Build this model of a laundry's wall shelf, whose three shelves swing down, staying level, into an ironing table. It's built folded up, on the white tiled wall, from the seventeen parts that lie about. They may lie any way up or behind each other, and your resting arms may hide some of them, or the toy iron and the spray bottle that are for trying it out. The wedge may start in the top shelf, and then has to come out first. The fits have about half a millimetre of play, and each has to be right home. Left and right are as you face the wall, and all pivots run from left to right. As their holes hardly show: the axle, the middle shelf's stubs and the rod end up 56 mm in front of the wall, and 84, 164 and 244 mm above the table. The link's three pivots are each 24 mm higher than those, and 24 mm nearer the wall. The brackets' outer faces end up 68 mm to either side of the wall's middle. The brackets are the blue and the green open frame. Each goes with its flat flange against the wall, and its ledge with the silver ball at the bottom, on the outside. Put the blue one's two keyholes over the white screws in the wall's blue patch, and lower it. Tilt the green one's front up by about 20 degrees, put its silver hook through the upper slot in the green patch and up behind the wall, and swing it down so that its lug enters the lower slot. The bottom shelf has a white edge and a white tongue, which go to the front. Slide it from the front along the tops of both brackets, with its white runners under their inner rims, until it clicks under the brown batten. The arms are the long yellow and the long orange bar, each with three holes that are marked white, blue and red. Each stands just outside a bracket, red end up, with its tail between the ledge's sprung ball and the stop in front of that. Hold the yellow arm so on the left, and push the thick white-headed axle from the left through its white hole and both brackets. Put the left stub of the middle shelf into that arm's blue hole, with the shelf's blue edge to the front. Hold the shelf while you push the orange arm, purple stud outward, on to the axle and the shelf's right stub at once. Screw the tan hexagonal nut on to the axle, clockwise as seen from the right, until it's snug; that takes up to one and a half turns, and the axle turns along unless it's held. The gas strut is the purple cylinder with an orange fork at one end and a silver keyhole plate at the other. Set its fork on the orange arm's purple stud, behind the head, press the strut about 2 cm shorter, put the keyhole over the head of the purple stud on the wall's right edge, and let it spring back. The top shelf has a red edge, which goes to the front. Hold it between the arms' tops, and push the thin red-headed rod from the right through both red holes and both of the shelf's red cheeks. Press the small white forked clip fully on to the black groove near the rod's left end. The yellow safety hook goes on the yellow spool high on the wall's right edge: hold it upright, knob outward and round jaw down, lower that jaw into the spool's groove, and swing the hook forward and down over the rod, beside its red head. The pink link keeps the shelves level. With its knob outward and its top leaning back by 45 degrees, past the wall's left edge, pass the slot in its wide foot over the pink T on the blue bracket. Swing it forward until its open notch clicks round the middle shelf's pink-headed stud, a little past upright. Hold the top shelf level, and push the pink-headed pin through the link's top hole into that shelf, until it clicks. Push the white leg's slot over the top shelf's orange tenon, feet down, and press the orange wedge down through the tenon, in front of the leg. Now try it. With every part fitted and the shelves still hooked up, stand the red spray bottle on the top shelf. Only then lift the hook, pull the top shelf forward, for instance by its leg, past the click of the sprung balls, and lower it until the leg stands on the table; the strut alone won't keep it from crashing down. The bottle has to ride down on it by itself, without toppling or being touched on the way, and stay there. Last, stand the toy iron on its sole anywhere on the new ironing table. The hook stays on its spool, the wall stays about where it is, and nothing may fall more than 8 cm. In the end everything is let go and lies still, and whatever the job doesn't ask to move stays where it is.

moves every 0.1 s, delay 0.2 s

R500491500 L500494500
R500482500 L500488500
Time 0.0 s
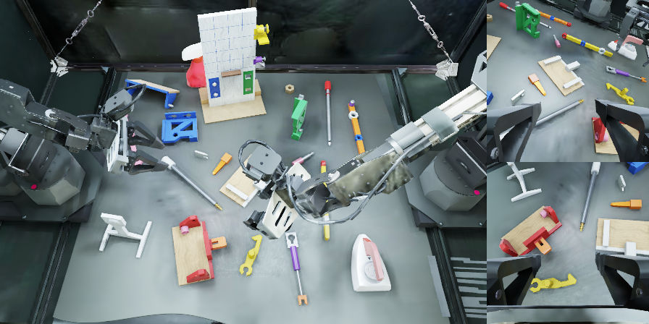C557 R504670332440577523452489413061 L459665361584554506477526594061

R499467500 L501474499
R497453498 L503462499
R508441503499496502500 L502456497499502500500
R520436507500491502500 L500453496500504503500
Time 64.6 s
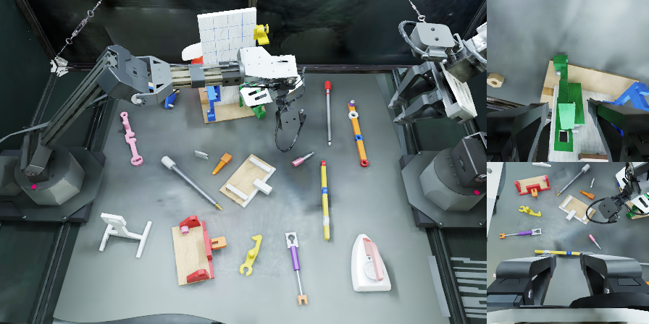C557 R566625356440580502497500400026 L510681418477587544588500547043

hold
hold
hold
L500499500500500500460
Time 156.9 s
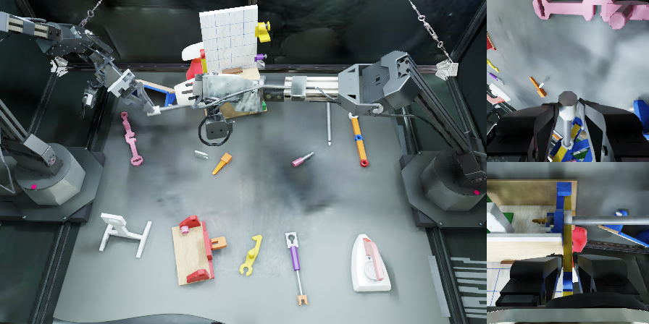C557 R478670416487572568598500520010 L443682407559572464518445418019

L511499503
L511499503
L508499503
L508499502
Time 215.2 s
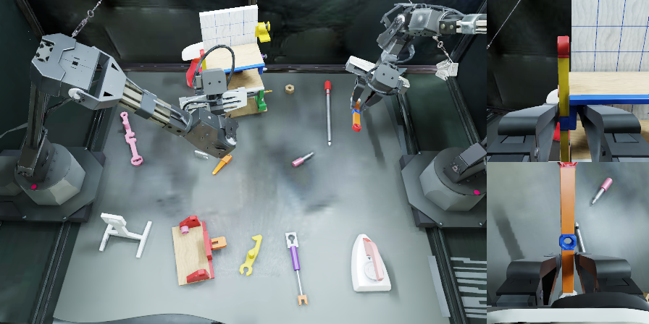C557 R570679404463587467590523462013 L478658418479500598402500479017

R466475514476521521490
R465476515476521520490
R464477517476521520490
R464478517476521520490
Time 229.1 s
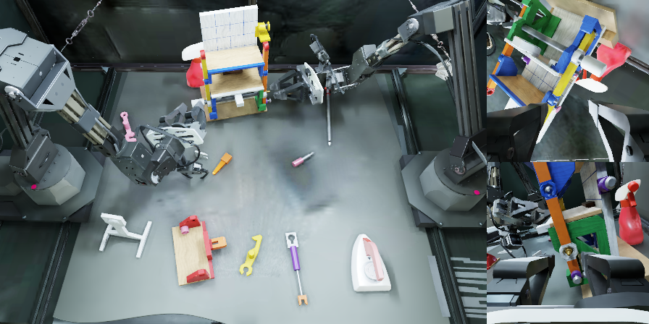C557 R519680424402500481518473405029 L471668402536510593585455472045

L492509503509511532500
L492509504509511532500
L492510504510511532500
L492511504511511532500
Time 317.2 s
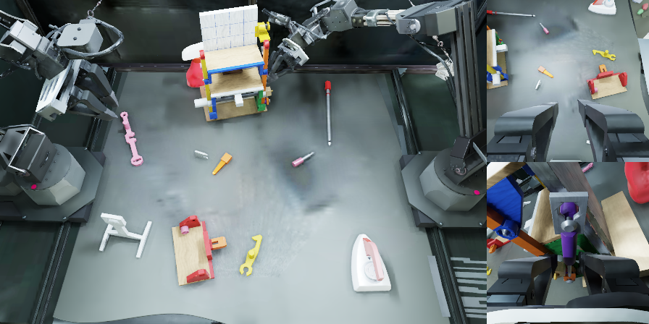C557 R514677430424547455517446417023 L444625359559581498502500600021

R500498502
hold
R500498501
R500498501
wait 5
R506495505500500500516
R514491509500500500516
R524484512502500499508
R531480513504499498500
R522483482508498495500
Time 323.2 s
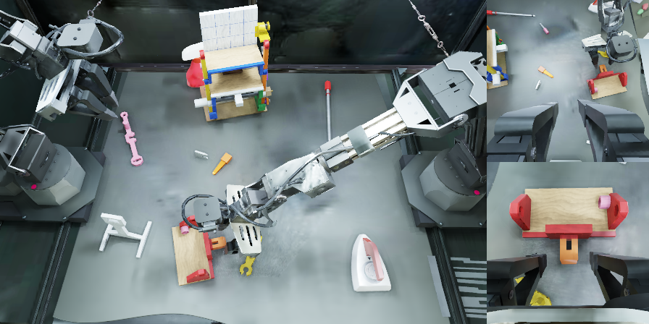C557 R487695323451587489520499402048 L444625359559581498502500600021

R494506501
R495506501
R495505502
R497502502
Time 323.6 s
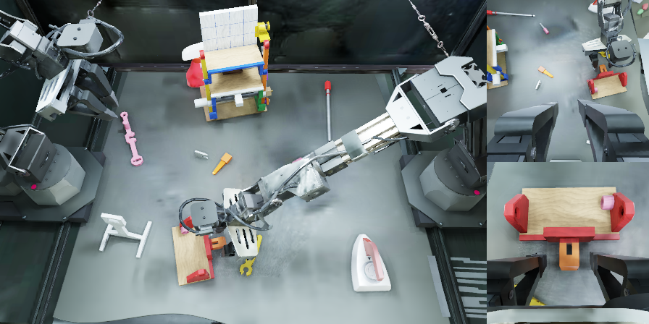C557 R485698323451587489520499402048 L444625359559581498502500600021

R498500502
R498499502
R499499502
R499499502
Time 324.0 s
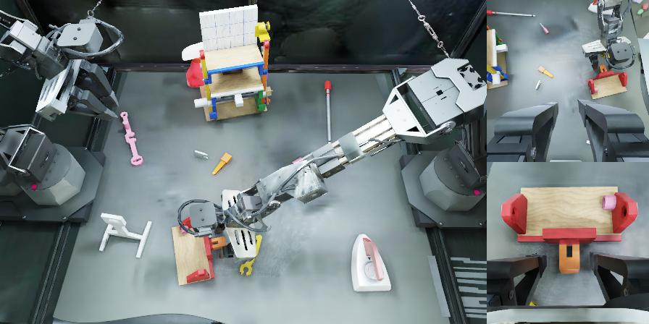C557 R485699323451587489520499402048 L444625359559581498502500600021

R499500503
R499500502
R499500503
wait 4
R500500501500501499460
R499499501500501500460
R500499500500500500466
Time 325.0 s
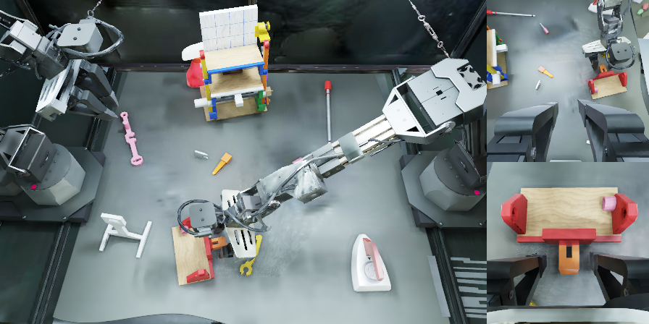C557 R485699323451587489520499402041 L444625359559581498502500600021

R500500500500500500479
R500499500500500500479
R500500500500500500479
hold
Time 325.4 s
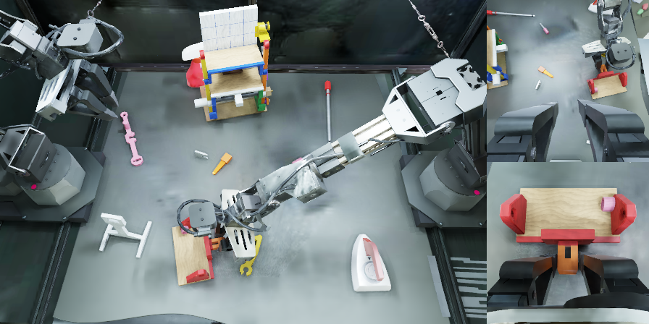C557 R485698323451587489520499402022 L444625359559581498502500600021

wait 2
R501491500 L506502497505506502500
R501481500 L512504494510512504500
R500469500504498498490 L516505491516519507500
R500458500508495497490 L518504488518523508500
R499452502515489496490 L517504488520525509500
R501453503521485493490 L517503488521525509500
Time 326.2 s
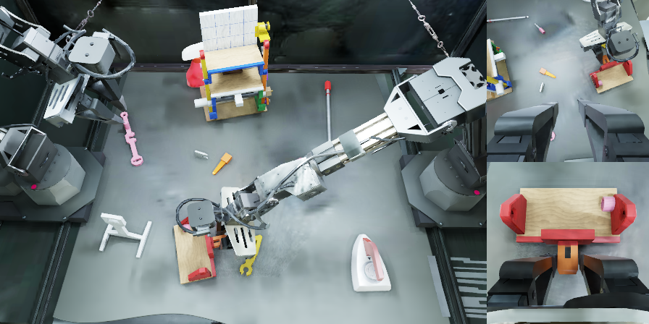C557 R485695324455589492521502402022 L448627357554584501518487598021

R504456502525482491490 L515501488522526509500
R506461503527480489490 L515500488522526509500
R507469506529480488490 L514500489521526509500
R508473509529481488490 L513500490521526508500
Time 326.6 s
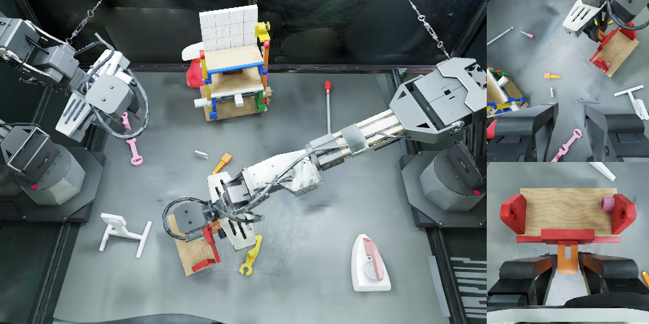C557 R486681327465593508540522411022 L455629353545589508550468580021

R508475510529481488490 L512499491521526508500
R508475511530481488490 L512499490521526508500
R507476511530481488490 L512499491521525509500
R507475511530482488490 L511499491521525508500
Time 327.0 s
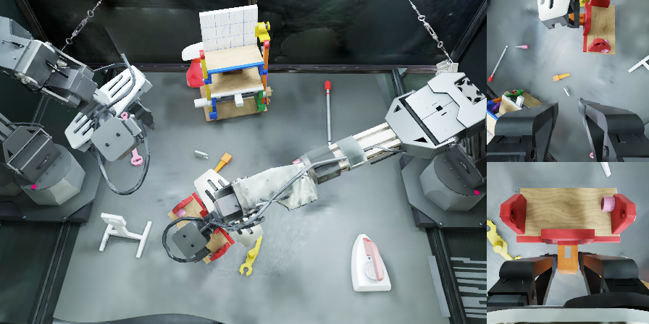C557 R488673332476591533565541435022 L460631350539590518577458548021

R507475512530482488490 L511498491521526508500
R508476513530482488490 L511498492521526508500
R508475514530482488490 L511499492521525508500
R509476514530481488490 L511498492521525508500
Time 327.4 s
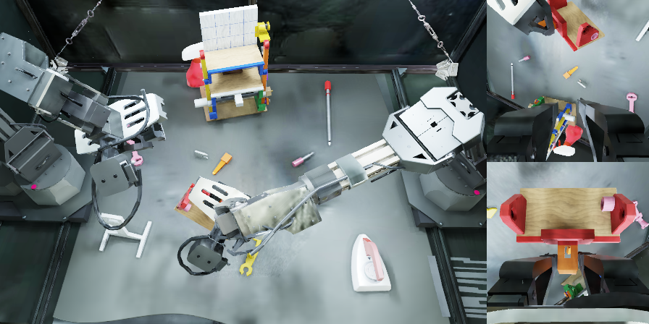C557 R490665337479579558584545469022 L464632347536588530591460509021

R510475515530481487490 L511498493521526508500
R510470515530481488490 L511498494521526508500
R510462516530481490490 L511499495521526508500
R510461516530481490490 L511500495521526508500
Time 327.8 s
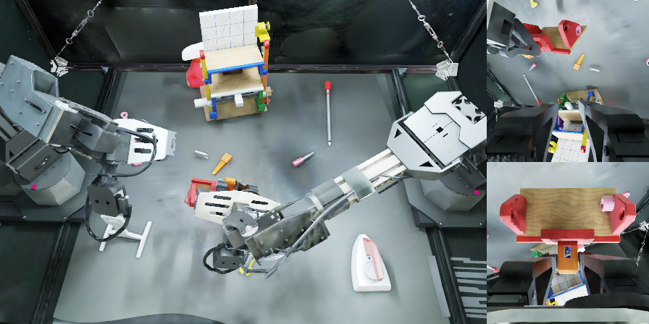C557 R493660343476559577594533505022 L468633345537583541592474469021

R509461516528482491490 L511501496521526508500
R509462515526483492490 L510504498522526508500
R508466512521486494490 L510506501522525508500
R508469509517489495490 L511507503521525508500
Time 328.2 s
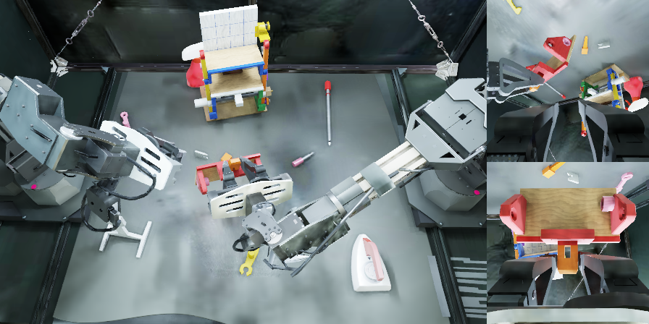C557 R495651350465536586593511534022 L473634343544576549577496437021

R506478504510493498490 L510509505519523508500
R504485501505496500490 L510510507518521507500
R503491500503498500490 L509510510512512504500
R503492499 L508510513506505502500
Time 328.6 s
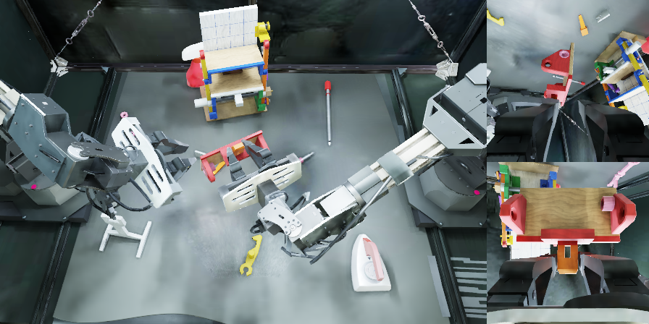C557 R497644353457525586589499545022 L478637343552568552554521418021

R503491499 L504506511
R503491499 L500502507
R503493499 L498500504
R502497498 L498499504
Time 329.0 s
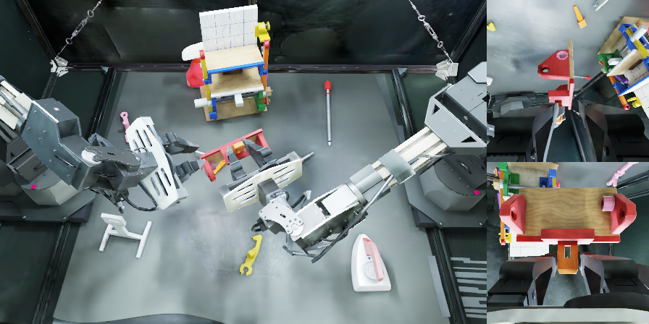C557 R497643353456524586589498546022 L481641345554566552547528416021

R501499498 L497499504
L497499504
L498498503
L498497502
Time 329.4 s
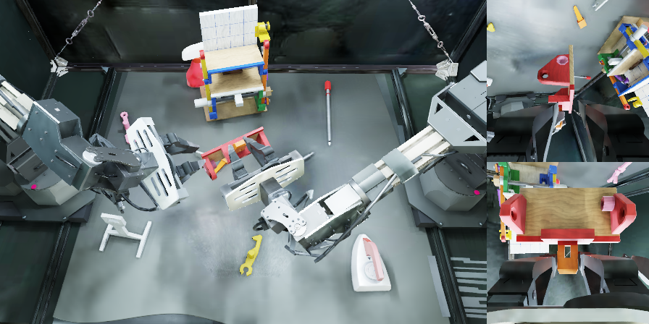C557 R497642353455523586589498546022 L481641345554566552546529416021

L499497501
L499498501
hold
hold
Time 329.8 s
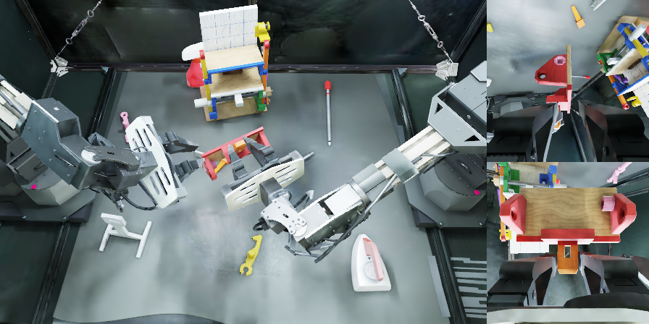C557 R497642353455523586589498546022 L481641346554566553546529416021

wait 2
L505506505
L509511509
L509512510
L508513509
L508513507
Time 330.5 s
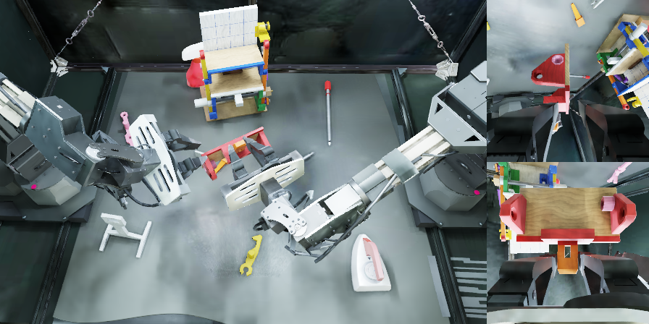C557 R497642353455523586589498546022 L482642348555565553546529416021

L508512506
L507510505
L505510504
L505509504
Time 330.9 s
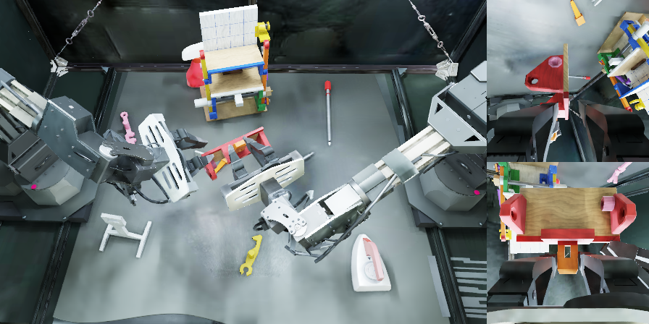C557 R497642353455523586589498546022 L485645351555565553546529416021

L505509504
L505509504
L503507502
L502505500
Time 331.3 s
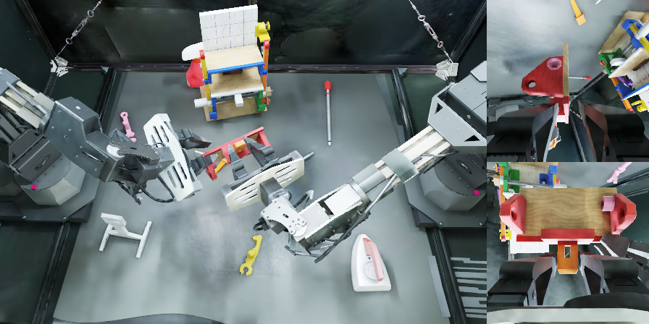C557 R497642353455523586589498546022 L486647352555565553546529416021

L501504500
L501503500
L501504500
L501503500
L500503500
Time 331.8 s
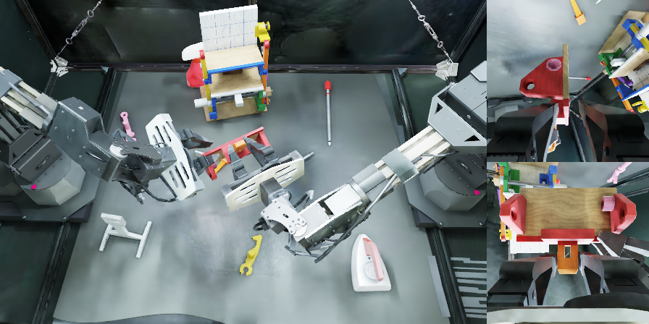C557 R497642353455523586589498546022 L487648353555565553546529416021

hold
hold
L500501500501500501479
L500500500501500501479
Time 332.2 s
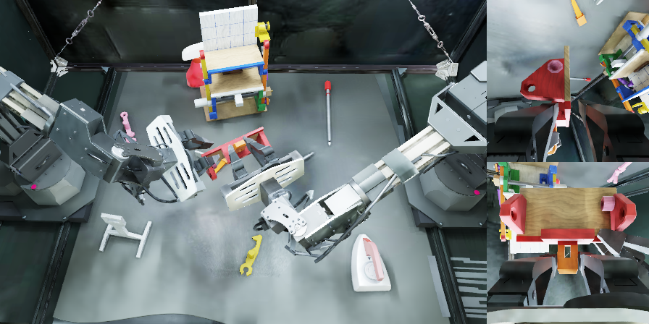C557 R497642353455523586589498546022 L487648353554565553546529416021

L500500500500500500491
L500499500500500500495
L500499500500500500495
L500499500500500500495
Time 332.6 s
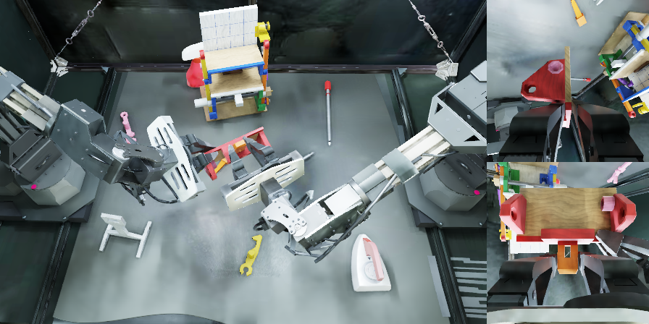C557 R497642353455523586589498546022 L487649353554565553546530416005

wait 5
R500500501500500500517
R500500500500500500517
R500499500500500501514
hold
hold
hold
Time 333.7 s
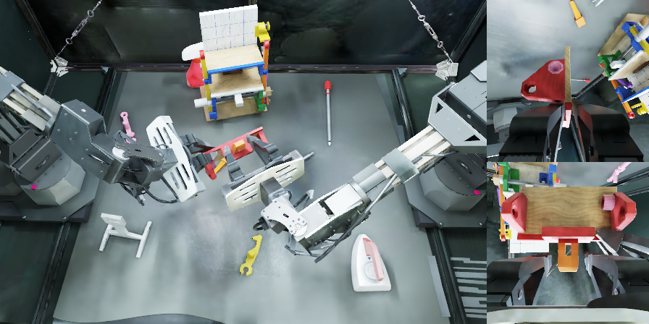C557 R497641353455523586588498547037 L487649353553566553546530417005

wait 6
R505498492500500500505 L496496507501501501495
R509496484500500499505 L491492514502502503495
R515493472 L487489524500500502495
R518491465499501499500 L486489531498498501495
R519488469497509493500 L488492530490489497495
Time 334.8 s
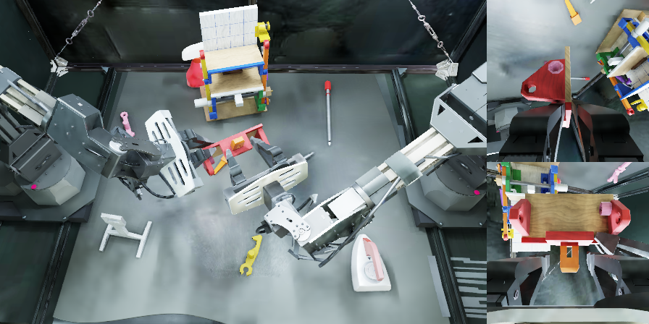C557 R500641350456523587589498546042 L486647355554566553544532416005

R520489477495516487500 L490494526483481493495
R522496492492523481500 L493495519479476489495
R525500502489526479500 L496493514477475488495
R527504514486526478500 L497491510477474487495
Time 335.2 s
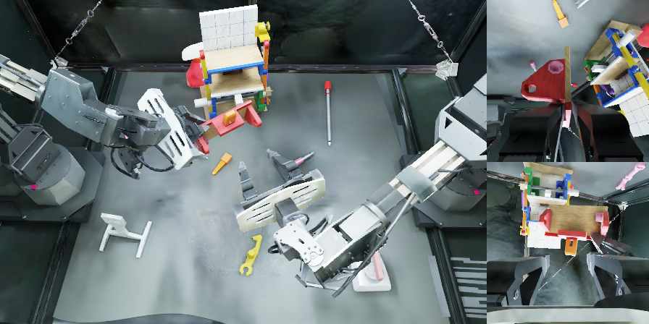C557 R507636340469530590593491535042 L482644366549570552557519420005

R527507524484527478500 L498490509477474487495
R526509534482526479500 L498491506477473487495
R527512538480525479500 L498492505477473487495
R528515544477524481500 L498492502478473487495
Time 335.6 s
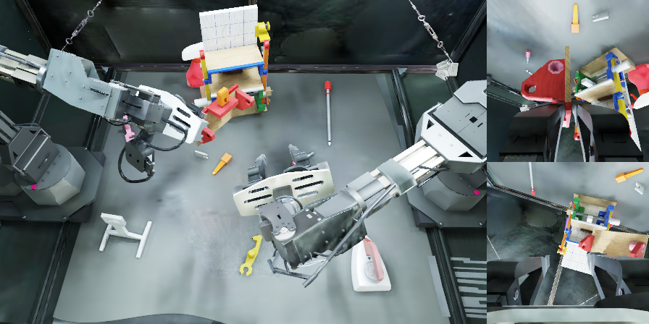C557 R517635344506548587595471509042 L481641370544577547580490441005

R529515548475523483500 L497492501477473487495
R531515554472522487500 L497491499477473487495
R532518557471521488500 L498490498477473487495
R530520560470519492500 L497491497477473488495
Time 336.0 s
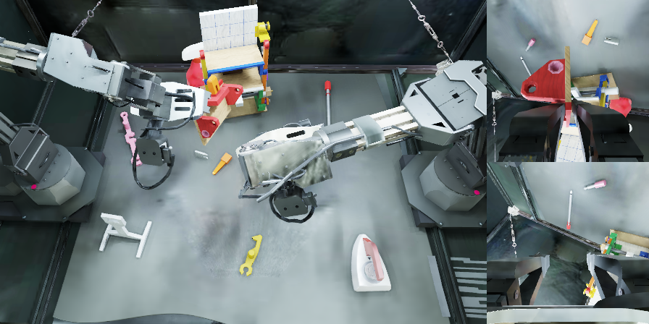C557 R528640359541564565587452493042 L480639371541582540591466477005

R529522560469518494500 L497491496477473488495
R528525560470516498500 L496491496477473488495
R527526561471515500500 L497491494477473488495
R525527560472514503500 L496490493477473489495
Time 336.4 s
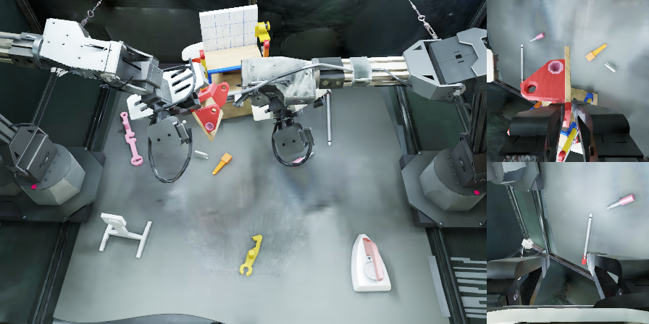C557 R539647380558576528580441492042 L479637371540586531587453518005

R523528560473514505500 L495491492476473489495
R521531560474513507500 L493491490476473489495
R520535561474512508500 L493490490476473489495
R518536561476511511500 L491491489476474490495
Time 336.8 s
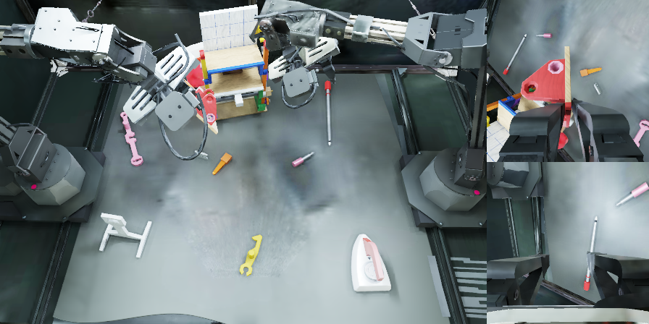C557 R548654401556582493582444497042 L476635369541588522568454558005

R517537561477511512500 L490493488475474490495
R516538561478511514500 L487494487474474491495
R515538561479511516500 L485496486474475492495
R516539560481510519500 L475495484476477492495
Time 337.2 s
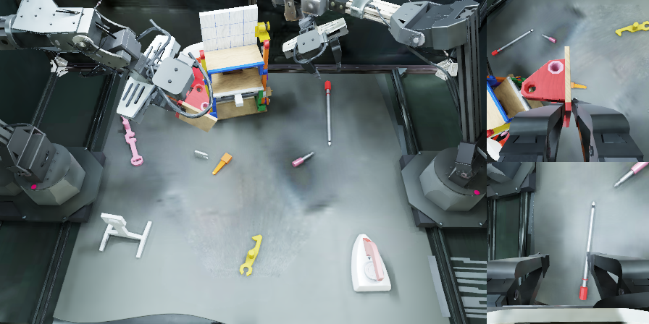C557 R556666422543583464589455501042 L473631366547588511538469587005

R515540558482510520500 L467494482477479492495
R512538550484509520500 L459494484484486493495
R510537542486509520500 L455495485491493495495
R507533528488508520500 L460498488495497497495
